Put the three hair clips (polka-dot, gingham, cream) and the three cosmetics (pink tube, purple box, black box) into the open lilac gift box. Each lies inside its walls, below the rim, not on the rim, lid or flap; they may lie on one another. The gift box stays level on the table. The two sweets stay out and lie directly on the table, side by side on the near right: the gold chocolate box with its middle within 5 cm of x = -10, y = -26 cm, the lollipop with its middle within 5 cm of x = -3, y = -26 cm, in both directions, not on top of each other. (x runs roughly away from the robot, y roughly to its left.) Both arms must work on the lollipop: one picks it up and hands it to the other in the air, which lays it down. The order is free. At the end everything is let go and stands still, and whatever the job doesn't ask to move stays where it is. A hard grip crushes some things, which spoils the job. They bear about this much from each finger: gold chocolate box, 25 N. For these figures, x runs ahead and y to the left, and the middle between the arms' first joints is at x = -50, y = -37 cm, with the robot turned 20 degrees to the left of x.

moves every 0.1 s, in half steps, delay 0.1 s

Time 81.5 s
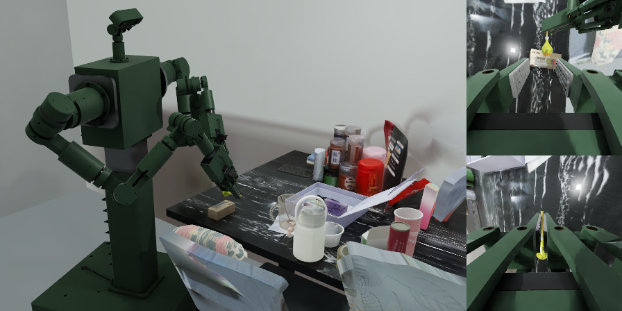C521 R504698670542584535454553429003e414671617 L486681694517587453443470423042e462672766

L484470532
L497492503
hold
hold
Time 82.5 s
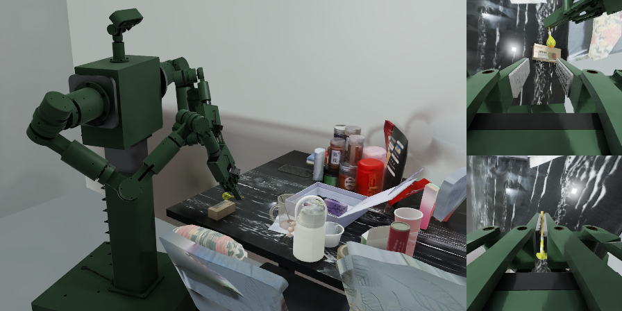C521 R506699668535589531472541413003e420663615 L484677698517586453443470423042e462671764

R510504492481470501500
R509504490479470501500
R509504490479470501500
R508506493480470499500
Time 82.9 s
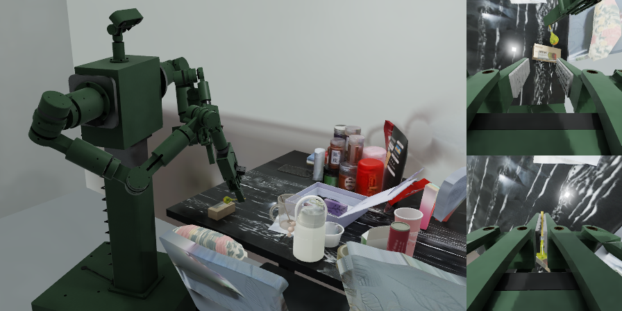C521 R508700667527593524494526404003e427656616 L484677698517586453443470423042e462671764

R508506493480470499500e517474523
R509506490479470501500e519472527
R508504493479470501500
R510506492481470501500
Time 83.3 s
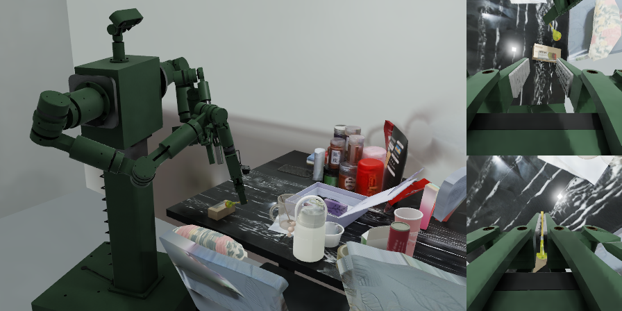C521 R509702665522596514518511402003e431649619 L484677698517586453443470423042e462671764

R510510492481470501500
R506516493485480501500
R503522497492490501500
R502526499496496500500
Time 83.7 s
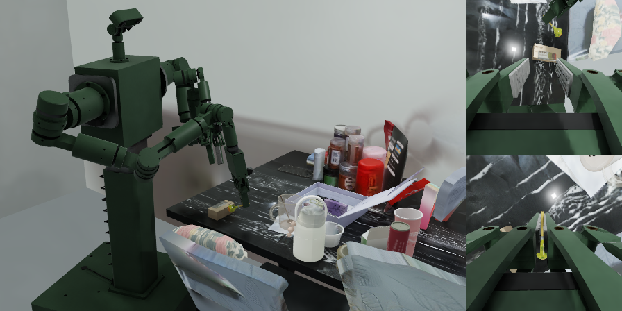C521 R511705664520598507533500406003e433646622 L484677698517586453443470423042e462671764

R500528500
R497528499
R499528498
R500526500e498504490
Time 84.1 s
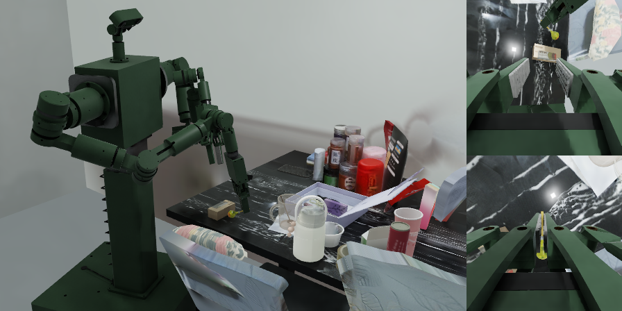C521 R511711664520598507534500406003e432647622 L484677698517586453443470423042e462671764

R497524499e498502488
R500516496
R500510500
R500504500500500500523
